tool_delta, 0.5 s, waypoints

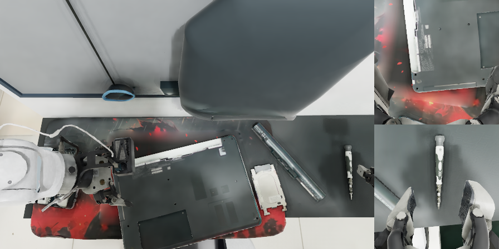R 467 654 102, 5 87 50, 99 0 -10, 59. L -137 606 84, 64 76 9, 15 0 -99, 120. Camera 760, -1 94 33, 100 1 0

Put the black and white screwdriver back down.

done
